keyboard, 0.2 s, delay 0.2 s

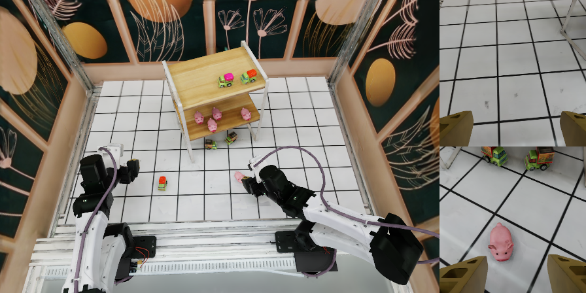R 113 881 401, -41 62 67, 85 -2 53, 46. L -331 812 423, 5 56 83, 100 0 -6, 67. Camera 967, 0 86 51, 100 0 0

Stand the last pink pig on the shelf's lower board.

R> a8 f7 s1 q1 x1 L> a9 r4 w3 k1 e1
